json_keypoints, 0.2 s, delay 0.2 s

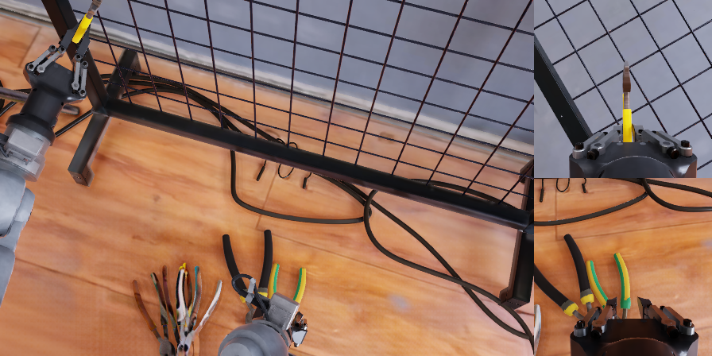R 390 5 58, 45 -15 -88, -33 -94 0, 28. L 695 360 436, 97 -21 8, -15 -86 -50, 12. Camera 122 15 1254, 40 5 -92, 12 -99 0
{"right": {"points": [336.3, 24.0, 163.6, 398.0, 28.1, 58.0, 382.3, -17.2, 57.9]}, "left": {"points": [578.1, 385.9, 426.5, 692.7, 346.9, 428.2, 697.3, 373.9, 443.8]}}

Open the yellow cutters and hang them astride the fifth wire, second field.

{"right": {"points": [336.3, 24.0, 163.5, 398.0, 28.2, 57.9, 382.2, -17.3, 57.8]}, "left": {"points": [585.4, 370.1, 425.2, 701.8, 339.2, 426.7, 705.1, 358.4, 431.2]}}
